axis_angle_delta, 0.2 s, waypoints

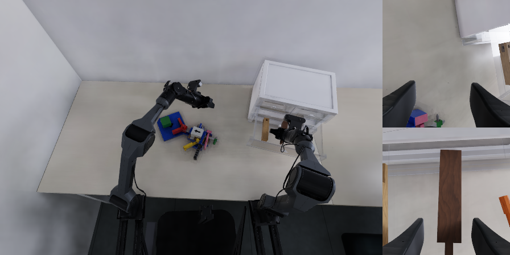R 328 -413 121, 47 -15 -87, -31 -95 0, 46. L 454 -42 174, 14 -70 -70, -37 -69 62, 52. Camera -93 13 992, 46 2 -89, 3 -100 -1

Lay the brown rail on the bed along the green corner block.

right position: 0.2 -0.2 -1.0; rotation: -0.26 -0.28 -0.92 0.6; gripper: 4.7
left rotation: 0.96 -0.13 -0.24 0.1; gripper: 5.2
